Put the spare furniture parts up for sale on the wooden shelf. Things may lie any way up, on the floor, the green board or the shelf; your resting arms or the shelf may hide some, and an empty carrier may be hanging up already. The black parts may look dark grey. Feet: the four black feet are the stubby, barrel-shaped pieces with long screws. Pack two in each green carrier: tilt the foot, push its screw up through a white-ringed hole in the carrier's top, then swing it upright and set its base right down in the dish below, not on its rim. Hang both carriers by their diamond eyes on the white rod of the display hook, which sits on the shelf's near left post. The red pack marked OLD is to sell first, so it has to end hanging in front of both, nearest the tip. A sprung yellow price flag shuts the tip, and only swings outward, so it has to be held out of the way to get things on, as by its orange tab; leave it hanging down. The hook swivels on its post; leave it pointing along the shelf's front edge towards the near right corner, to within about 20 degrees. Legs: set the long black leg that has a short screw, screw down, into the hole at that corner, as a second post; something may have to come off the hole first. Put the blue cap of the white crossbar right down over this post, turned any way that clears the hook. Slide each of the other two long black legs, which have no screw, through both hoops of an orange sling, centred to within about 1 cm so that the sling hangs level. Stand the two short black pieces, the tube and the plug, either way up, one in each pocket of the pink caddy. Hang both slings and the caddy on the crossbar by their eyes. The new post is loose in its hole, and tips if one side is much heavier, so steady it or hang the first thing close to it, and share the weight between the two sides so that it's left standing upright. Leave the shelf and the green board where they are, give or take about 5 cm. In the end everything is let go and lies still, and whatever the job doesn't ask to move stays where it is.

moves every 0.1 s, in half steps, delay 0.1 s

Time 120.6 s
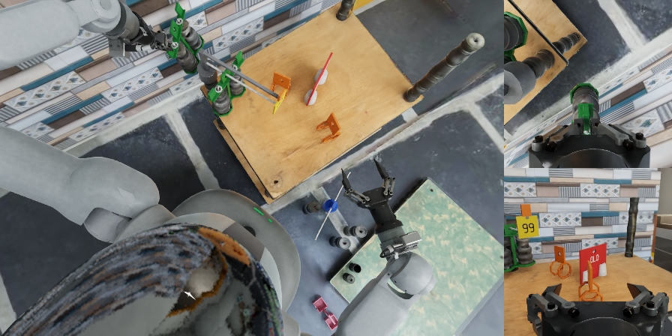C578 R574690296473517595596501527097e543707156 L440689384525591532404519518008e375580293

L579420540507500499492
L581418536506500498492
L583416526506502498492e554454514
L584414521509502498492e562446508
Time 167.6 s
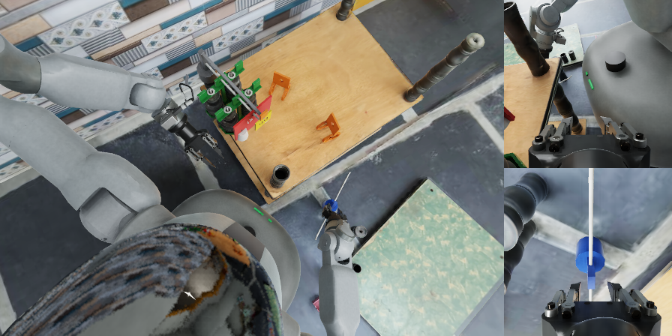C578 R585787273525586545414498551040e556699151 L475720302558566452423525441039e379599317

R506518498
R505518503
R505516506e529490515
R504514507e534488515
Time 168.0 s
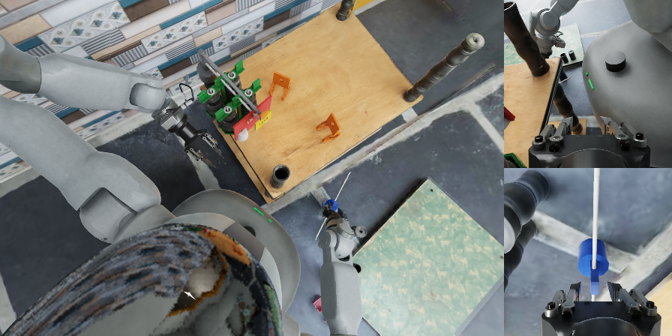C578 R586791274525586545414499551040e559698153 L475720302558566452423525441039e379599317

R509516498
R506518498
R505514503
R504506505e519492510
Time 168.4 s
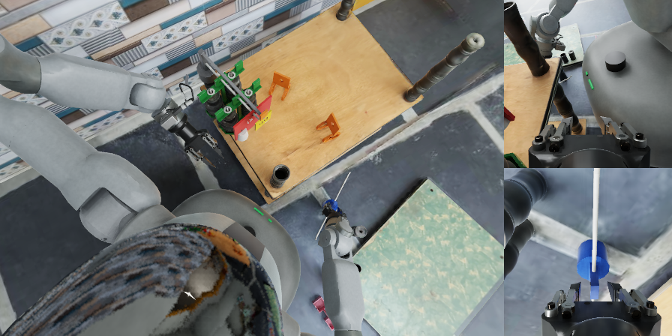C578 R587794275525586544414499551040e563697156 L475720302558566452423525441039e379599317

R501502502500500500460e518490506
R503502495499500498460
R503502495499500498471
R502502496497500500488
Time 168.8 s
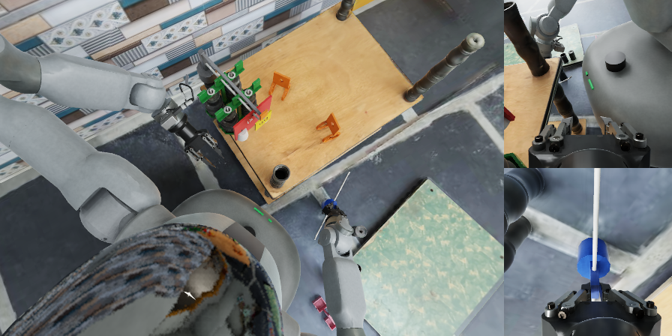C578 R587794276525586545414499551012e565697157 L475720302558566452423525441039e379599317

R502502496497500500488
R502502496500500500488
R502502496
R502502496
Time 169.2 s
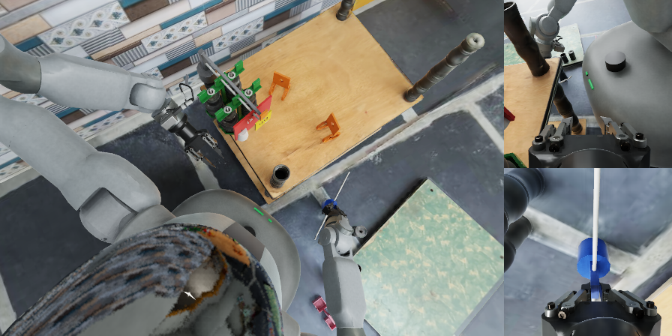C578 R587794276525586544414499551012e565697157 L475720302558566452423525441039e379599317

R502502496
R502502496
R502502496
R502500496
R502500496
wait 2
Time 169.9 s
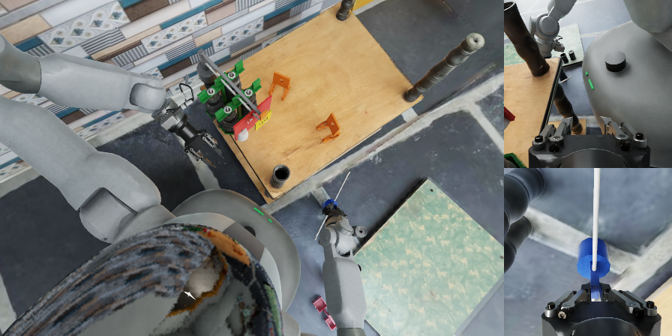C578 R587794276525586545414499551012e565696157 L475720302558566452423525441039e379599317

hold
R500486497
R500472500
R501432504504494502490
R505398509510490502490e549444468
R510370505514484504490e567416455
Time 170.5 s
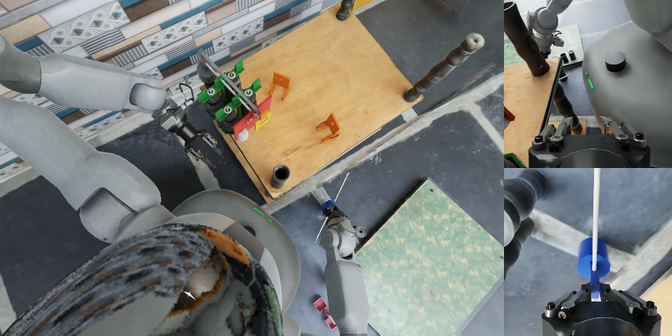C578 R585789274523587544413498549012e566694154 L475720302558566452423525441039e379599317

R507356499515478503490
R503352495517476504490
R506348498517476504490
R506350495518474503490e547368454
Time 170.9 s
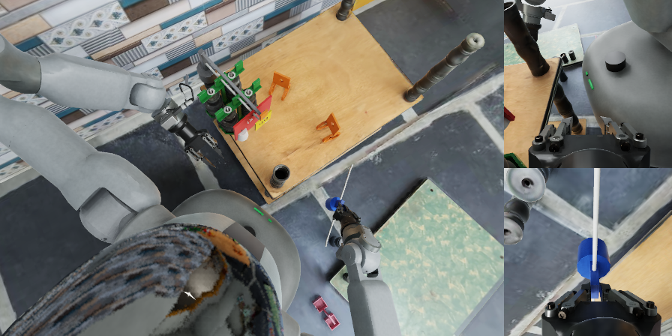C578 R584760274509582556407488534012e579673143 L475720302558566452423525441039e379599317

R505348496520472504490e539360456
R502354487518470503490
R502354490520470504490
R502352493520470504490
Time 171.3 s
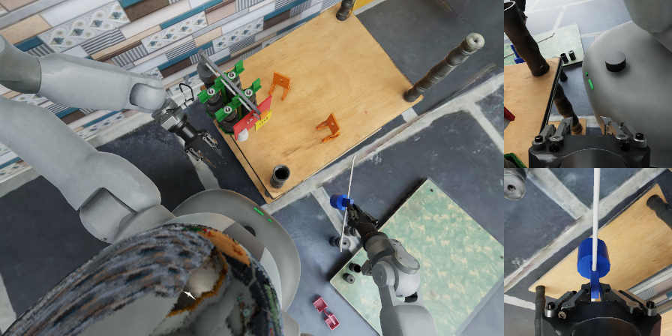C578 R582734273494575566403480514012e585650135 L475720302558566452423525441039e379599317

R503352495521468503490
R497354497522466505490
R499356498522468505490
R496356501522466505490
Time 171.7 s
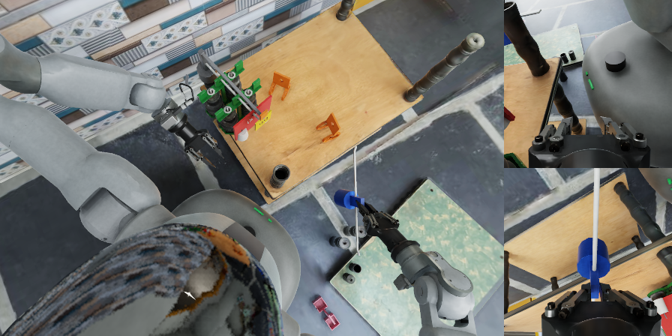C578 R578701271469562572405472483012e585630131 L475720302558566452423525441039e379599317

R490354503522464505490
R485356513524462503490
R474354519525460505490
R465364530525462505490
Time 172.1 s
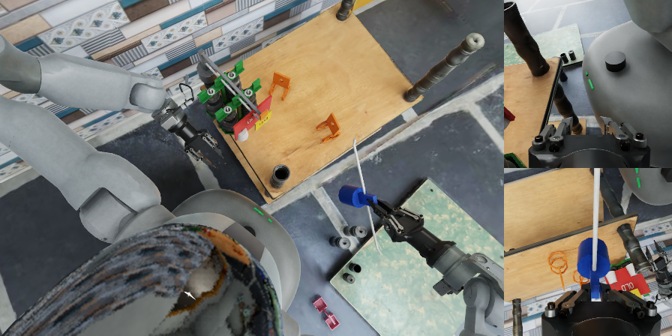C578 R574674270446551568416473453012e586634133 L475720302558566452423525441039e379599317

R458374534524462503490
R443394538520460499490
R435410540517462496490
R417432545513460491490e548502614
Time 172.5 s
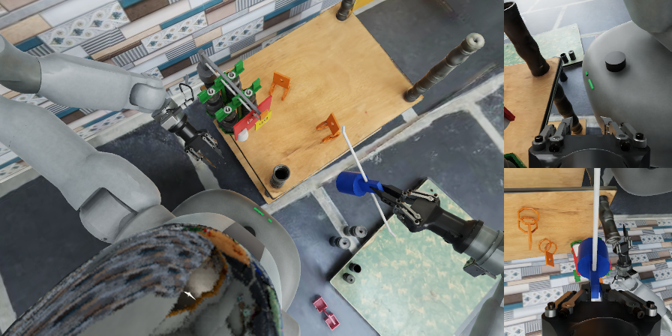C578 R567653274431543558429480432012e594651148 L475720302558566452423525441039e379599317

R407448545510460487490e546478616
R386472540503460476490
R369482538501458470490
R353488526501456465490
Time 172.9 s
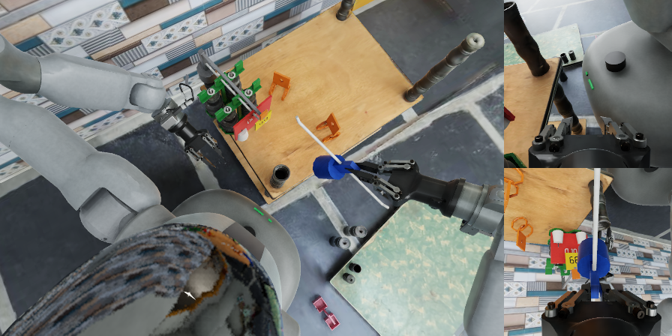C578 R546642284423551539451493413012e603647175 L475720302558566452423525441039e379599317

R350498518499458462490e515410634
R352510506498458457490e505362620
R360526499494460453490
R384538494492464454490
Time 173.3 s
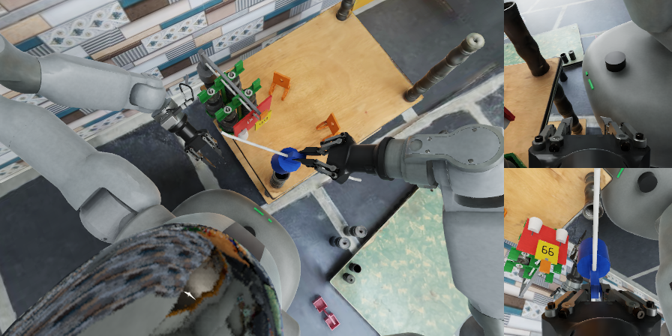C578 R521641288431569521473502404012e606632199 L475720302558566452423525441039e379599317

R406544491492468457490e451368600
R438550492494474463490e452392573
R461552494495478467490
R486558496495482473490
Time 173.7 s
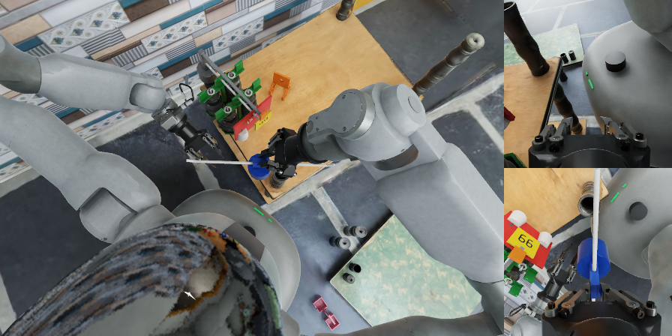C578 R502651286454589504497502400012e598604219 L475720302558566452423525441039e379599317

R500558497496484477490e464442526
R510544499497490484490e474442504
R516532500498494489490
R509518498499496496490
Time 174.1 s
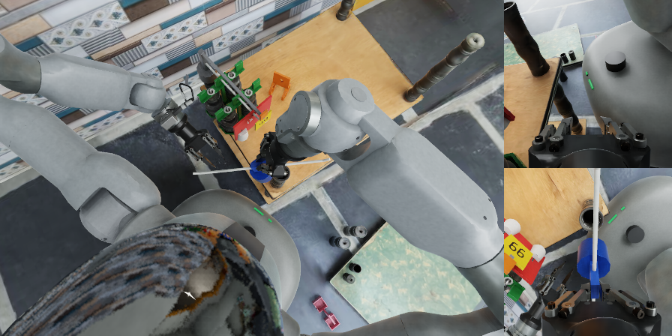C578 R502661286467594498506500400012e592595224 L475720302558566452423525441039e379599317

R502504499e493486498
R497500500e493486498
hold
hold
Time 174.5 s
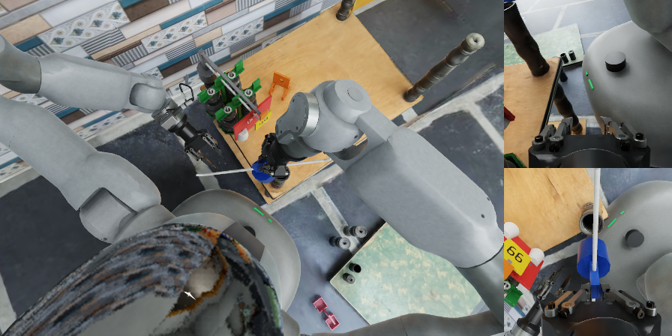C578 R503662286468595498507500400012e591593223 L475720302558566452423525441039e379599317

R496498498
R496498498
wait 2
R520506502500500497490
R544514505500500494490
R553518507e497470469
R546516508500502497490e494462468
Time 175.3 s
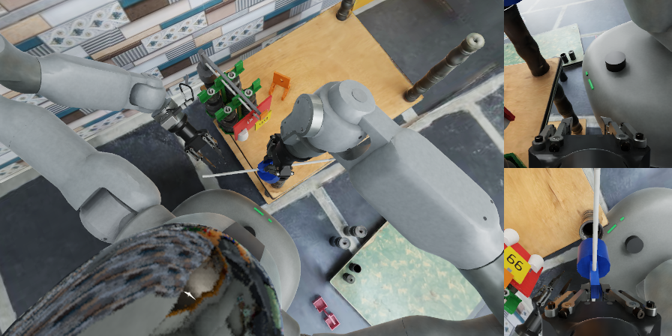C578 R508664286470595497508500400012e592592222 L475720302558566452423525441039e379599317

R532510504
R514510501
R506510500e488474492
R507512502e485468489
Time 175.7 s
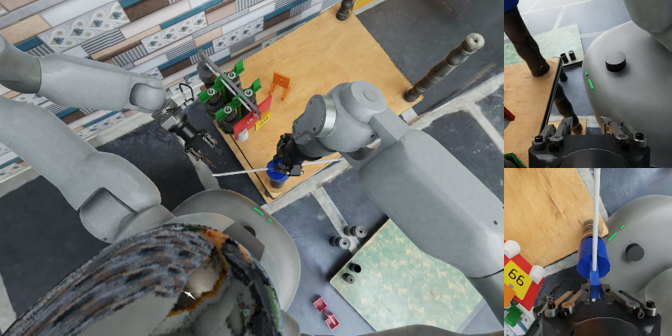C578 R512666287471596498507500400012e591588218 L475720302558566452423525441039e379599317

R513514500
R513512500498500510490
R516506500498500520490
R520504502497504521490e521520472
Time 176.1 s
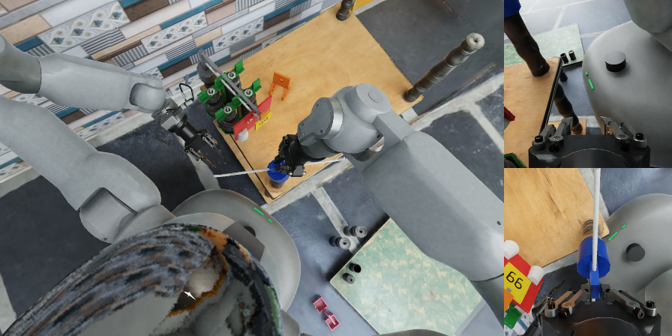C578 R514668287467594498508500400012e591586216 L475720302558566452423525441039e379599317

R518508500497502518490e515512477
R518512500499502511490
R518514500498502513490
R517516501496502514490
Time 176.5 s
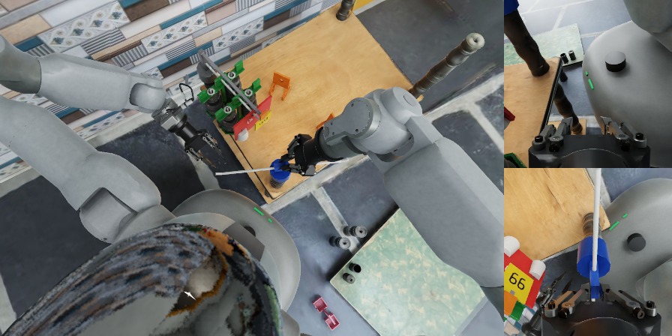C578 R516668288455589497508501400012e594590211 L475720302558566452423525441039e379599317

R517516501496502514490
R510502502501502507490
R506500500e498492494
Re495488497
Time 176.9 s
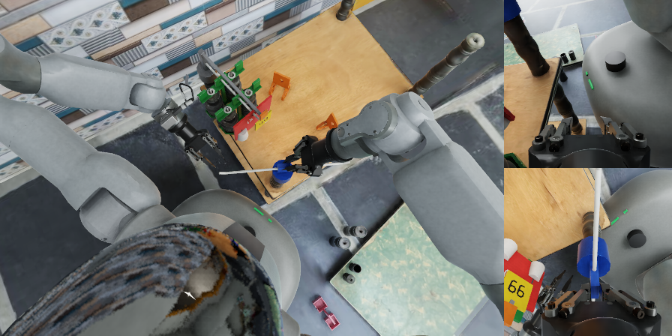C578 R518670288449586496507500400012e597594210 L475720302558566452423525441039e379599317

hold
hold
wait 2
R500502500498500504490
R502502499499498508490
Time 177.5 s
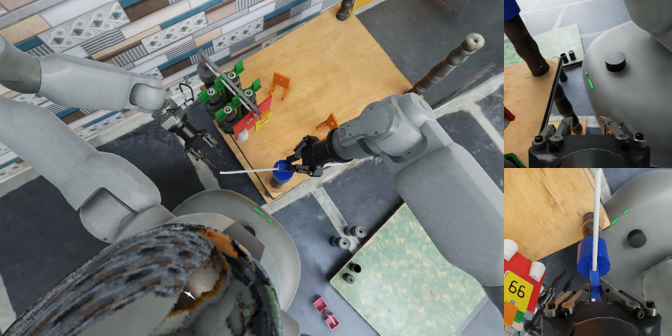C578 R518670288449586497507500400012e596593209 L475720302558566452423525441039e379599317

R504512499499500508490
R506516500500502506490
R503520500e502500499
R503520500e498496501
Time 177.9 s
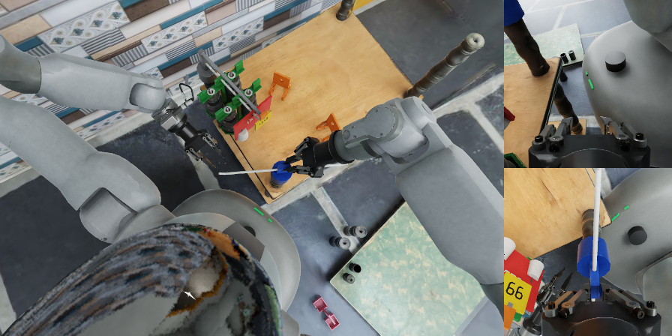C578 R518672288445583496507500400012e598595209 L475720302558566452423525441039e379599317

R503520497
R502512499
R502512499
R500514500
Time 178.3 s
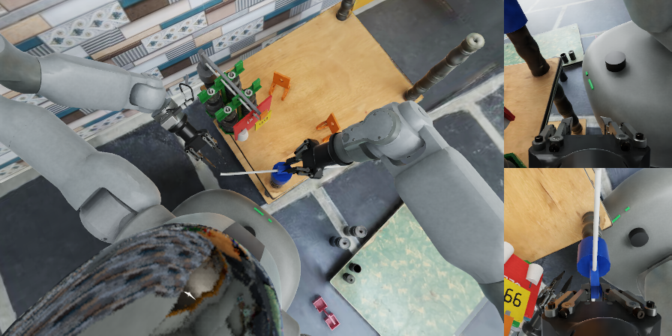C578 R519675288444583496507500400012e598595209 L475720302558566452423525441039e379599317

R500518500
R502516499
R502510499500500500520e497494503
R500504500500500500520e496492501
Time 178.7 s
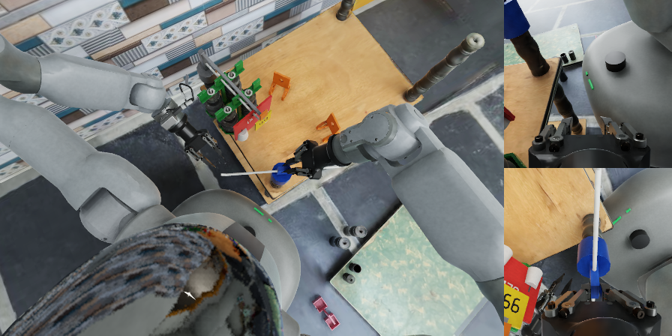C578 R519678288444583496507500400013e598596210 L475720302558566452423525441039e379599317

R502502499500500500517
R500502497500500500506
hold
hold
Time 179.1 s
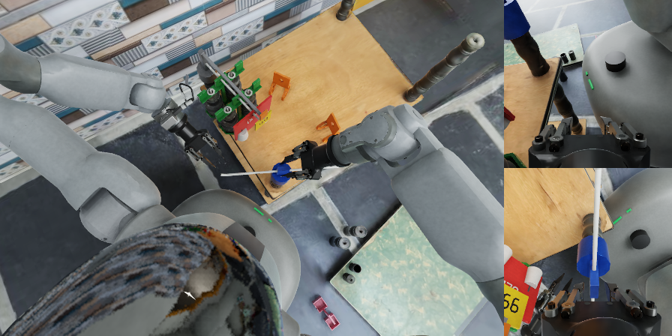C578 R518678288444583496507501400030e597595210 L475720302558566452423525441039e379599317

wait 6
R508488501
R517476501
R525462505498502504500
R529452506499504508500
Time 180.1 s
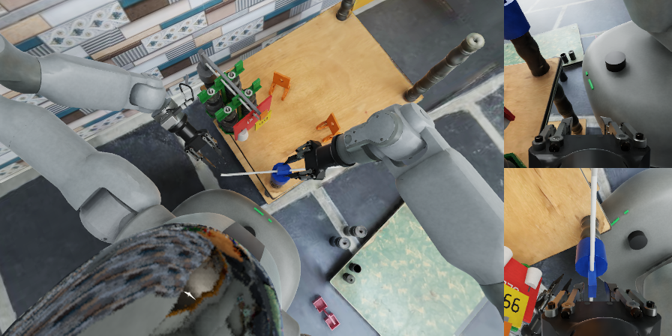C578 R521675287444583496507499400030e598595208 L475720302558566452423525441039e379599317

R526458509497512521500
R518466506495518534500
R521472503491524545500e524542458
R524466500489526549500e524548451
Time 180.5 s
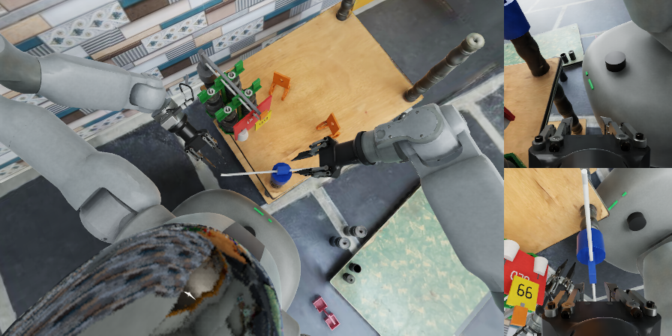C578 R524667288429571499498496400030e601599202 L475720302558566452423525441039e379599317

R531472500488528550500
R528472499489528552500
R530472495488528550500
R530474492488528550500
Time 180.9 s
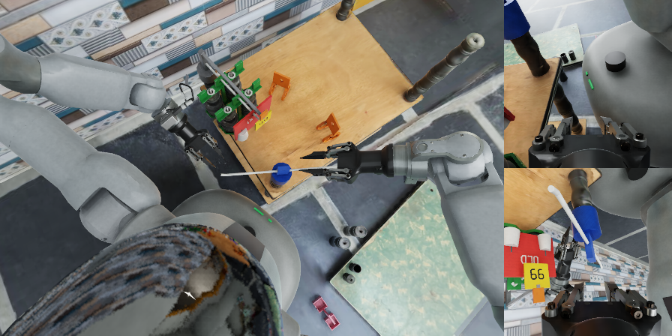C578 R529660288409540510482484403030e605611192 L475720302558566452423525441039e379599317

R532478491488528550500
R533482490486528551500
R535484488486528551500
R536488487486526551500
